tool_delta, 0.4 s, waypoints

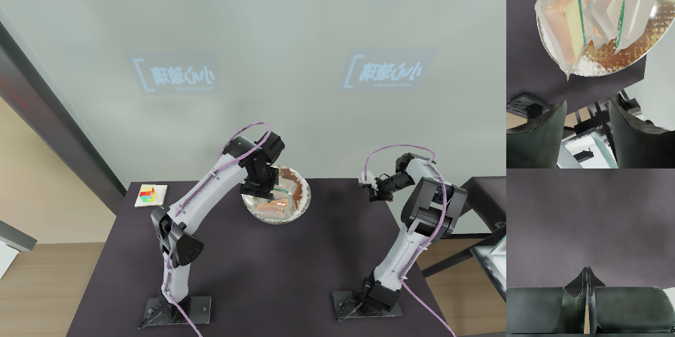R 493 781 506, -46 88 13, 13 -8 99, 0. L 62 592 419, 17 95 28, 28 -32 91, 51. Camera 863, 0 75 66, 100 0 0

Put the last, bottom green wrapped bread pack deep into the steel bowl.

done
